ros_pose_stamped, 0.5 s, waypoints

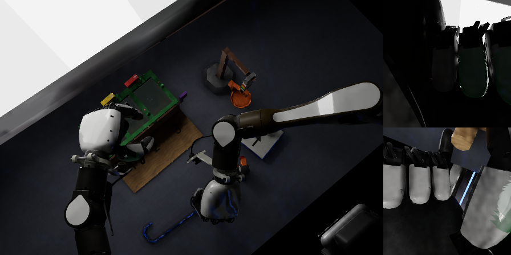R 307 75 29, -14 -12 -98, 68 -73 -1, 49, tips 29 109 71, 31 36 77, 19 75 5, 35 73 -7, 50 72 -24. L 514 117 228, -24 -92 -30, 95 -28 10, 39, tips 38 -110 66, 38 -46 70, 19 -76 8, 34 -74 -5, 46 -74 -24. Camera 274 178 1218, 17 -14 -97, -62 -78 0
right_pose: {position: {x: 0.3068, y: 0.0748, z: 0.0290}, orientation: {x: 0.926, y: 0.365, z: -0.088, w: 0.031}}
right_gripper: {position: 0.0486}
right_thumb: {thumb_x: 0.0291, thumb_y: 0.1095, thumb_z: 0.0708}
right_index: {index_x: 0.0312, index_y: 0.0362, index_z: 0.0768}
right_middle: {middle_x: 0.0193, middle_y: 0.0754, middle_z: 0.0050}
right_ring: {ring_x: 0.0353, ring_y: 0.0730, ring_z: -0.0072}
right_little: {little_x: 0.0497, little_y: 0.0722, little_z: -0.0241}
left_pose: {position: {x: 0.5145, y: 0.1166, z: 0.2276}, orientation: {x: 0.663, y: 0.459, z: -0.446, w: 0.387}}
left_gripper: {position: 0.0394}
left_thumb: {thumb_x: 0.0383, thumb_y: -0.1105, thumb_z: 0.0664}
left_index: {index_x: 0.0382, index_y: -0.0458, index_z: 0.0699}
left_middle: {middle_x: 0.0192, middle_y: -0.0759, middle_z: 0.0081}
left_ring: {ring_x: 0.0340, ring_y: -0.0735, ring_z: -0.0054}
left_little: {little_x: 0.0458, little_y: -0.0737, little_z: -0.0241}

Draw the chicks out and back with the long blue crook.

right_pose: {position: {x: 0.3060, y: 0.0755, z: 0.0290}, orientation: {x: 0.927, y: 0.364, z: -0.089, w: 0.028}}
right_gripper: {position: 0.0000}
right_thumb: {thumb_x: 0.0301, thumb_y: 0.0957, thumb_z: 0.0685}
right_index: {index_x: 0.0318, index_y: 0.0495, index_z: 0.0733}
left_pose: {position: {x: 0.5144, y: 0.1164, z: 0.2276}, orientation: {x: 0.664, y: 0.459, z: -0.446, w: 0.387}}
left_gripper: {position: 0.0448}
left_thumb: {thumb_x: 0.0383, thumb_y: -0.1104, thumb_z: 0.0664}
left_index: {index_x: 0.0382, index_y: -0.0464, index_z: 0.0697}
